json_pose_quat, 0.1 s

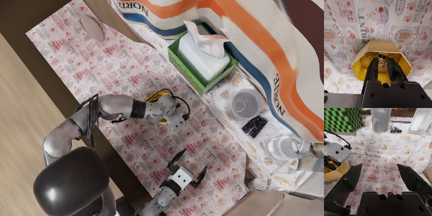R 304 -125 122, 94 21 -28, 21 -98 0, 82. L 328 72 26, -4 0 -100, -100 -5 4, 18. Camera 214 -62 1072, 11 15 -98, 80 -60 0
{"right": {"position": [0.304, -0.125, 0.122], "rotation": [0.065, -0.794, -0.086, -0.598], "gripper": 0.082}, "left": {"position": [0.328, 0.072, 0.026], "rotation": [0.015, 0.725, -0.689, -0.014], "gripper": 0.018}}

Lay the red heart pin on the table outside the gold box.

{"left": {"position": [0.335, 0.070, 0.027], "rotation": [0.005, 0.724, -0.690, -0.005]}}
